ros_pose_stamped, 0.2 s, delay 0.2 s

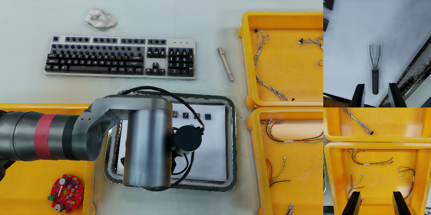R 213 -394 191, 13 0 -99, 2 -100 1, 45. L 179 22 56, 0 -1 -100, -92 -40 1, 33. Camera 139 4 604, 29 1 -96, 0 -100 -1
right_pose: {position: {x: 0.2131, y: -0.3943, z: 0.1909}, orientation: {x: 0.998, y: 0.009, z: 0.064, w: 0.003}}
right_gripper: {position: 0.0454}
left_pose: {position: {x: 0.1787, y: 0.0217, z: 0.0556}, orientation: {x: 0.836, y: -0.549, z: 0.001, w: 0.004}}
left_gripper: {position: 0.0327}

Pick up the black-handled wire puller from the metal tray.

left_pose: {position: {x: 0.1807, y: 0.0215, z: 0.0227}, orientation: {x: 0.835, y: -0.550, z: 0.000, w: 0.001}}
left_gripper: {position: 0.0325}
